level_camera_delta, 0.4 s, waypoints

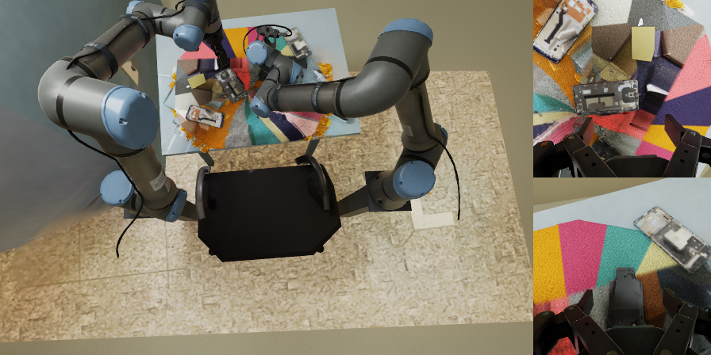R 2 1070 763, 14 82 56, 97 -1 -23, 88. L -193 973 691, 0 100 0, -46 0 89, 87. Camera 1118, -1 98 22, 100 1 0

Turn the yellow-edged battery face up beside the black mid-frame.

R500498500500500500499 L499498500500500500501
